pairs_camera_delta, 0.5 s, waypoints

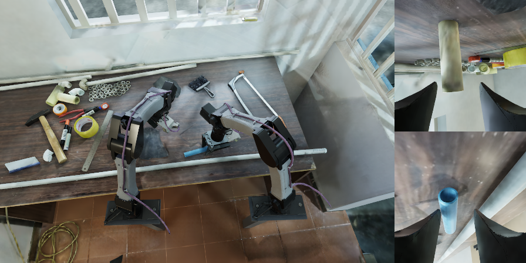R 42 81 1033, -11 58 81, 33 79 -52, 41. L -252 -97 1063, -50 19 85, -52 71 -47, 54. Camera 984, -2 -46 -89

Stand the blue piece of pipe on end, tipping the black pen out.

R: position x=+66 y=-60 z=-79 rotation rx=+7.9 ry=-3.2 rz=-15.4 grip=+1 | L: position x=+31 y=-23 z=-85 rotation rx=+4.3 ry=+0.4 rz=-2.1 grip=+1
